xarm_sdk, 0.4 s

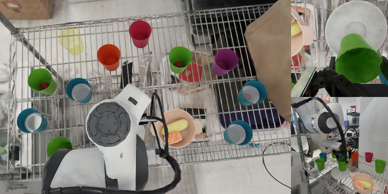R 659 53 109, 17 1 -98, -6 100 0, 74. Camera 531 -2 855, 25 -2 -97, -8 -100 0
arm.set_servo_cartesian([658.6, 52.8, 109.0, 179.9, 10.0, -176.3])
arm.set_gripper_position(713)

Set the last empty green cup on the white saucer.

arm.set_servo_cartesian([641.7, 59.7, 115.0, 180.1, 10.7, -174.7])
arm.set_gripper_position(324)
